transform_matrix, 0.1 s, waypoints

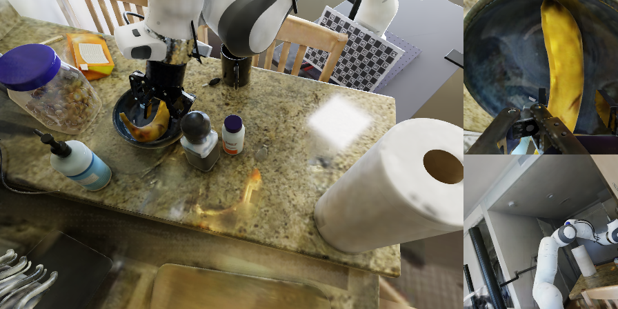R 774 -92 62, 39 -2 -92, -46 86 -21, 55. Camera 871 272 545, -30 -34 -89, -75 66 0
matrix: -0.798 -0.459 0.391 0.774 -0.505 0.863 -0.018 -0.092 -0.329 -0.212 -0.920 0.062; gripper: 0.055

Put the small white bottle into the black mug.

matrix: -0.848 -0.389 0.358 0.747 -0.428 0.903 -0.031 -0.096 -0.312 -0.180 -0.933 0.107
